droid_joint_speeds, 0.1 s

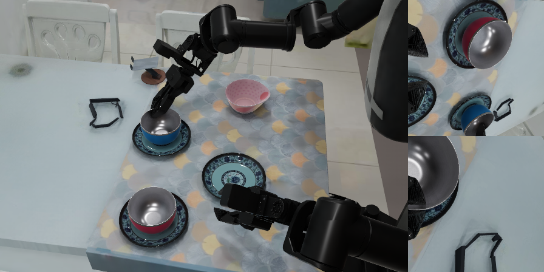R joints -41 -11 21 -66 -7 54 27, 659 -132 59, 55 38 -74, 49 -87 -8, 6. L joints 15 25 24 -126 73 69 6, 407 226 130, 64 -49 -59, -15 -83 53, 31. Camera 343 879 995, 11 -70 -70, -99 -15 0

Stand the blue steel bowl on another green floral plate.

[-0.06, -0.17, 0.28, 0.02, -0.56, -0.06, -0.29, 1.00, 0.00, 0.00, 0.00, 0.00, 0.00, 0.00, 0.00, 0.65]
